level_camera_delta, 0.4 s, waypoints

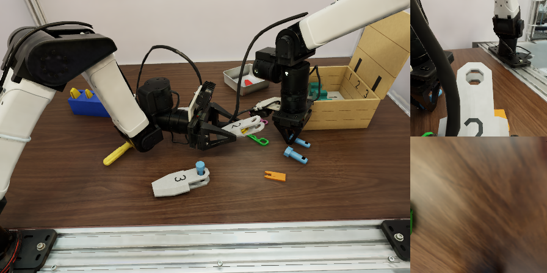R 205 440 488, 12 99 -9, 57 0 82, 20. L 50 373 445, 96 -1 -30, -30 0 -96, 49. Camera 454, -2 66 75, 100 3 0

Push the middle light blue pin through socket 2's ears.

R477445502512502512480 L434521523498455530456
